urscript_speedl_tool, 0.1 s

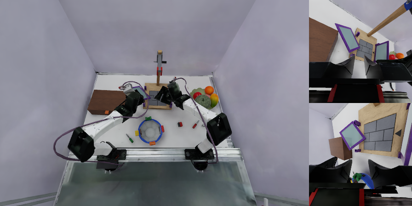R 50 801 498, -48 64 60, 78 62 -3, 60. L -92 770 490, 7 42 90, 86 -48 16, 34. Camera 973, 1 87 50, 100 -2 0

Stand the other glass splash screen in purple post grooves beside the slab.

speedl(in_tool([0.000, 0.000, 0.000, 0.00, 0.00, 0.00]), a=5) # right
rq_move(88) # right
speedl(in_tool([-0.032, -0.045, -0.016, 0.00, 0.21, -0.68]), a=5) # left
rq_move(161) # left
